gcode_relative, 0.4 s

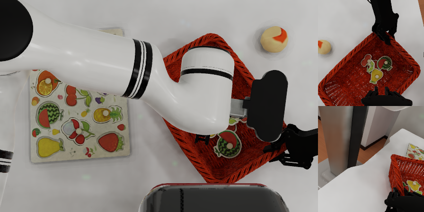R 174 -174 80, -19 72 -67, 81 51 31, 14. L 231 -36 122, 4 -5 -100, -98 21 -5, 20. Camera 139 39 851, 17 2 -99, 1 -100 -2

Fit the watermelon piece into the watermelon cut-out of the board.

T1 G91 G1 X0.0 Y0.0 Z0.0 A0.0 B0.0 C0.0 S10.2
T2 G91 G1 X-20.4 Y-35.5 Z-16.2 A-1.2 B1.4 C-11.8 S20.0
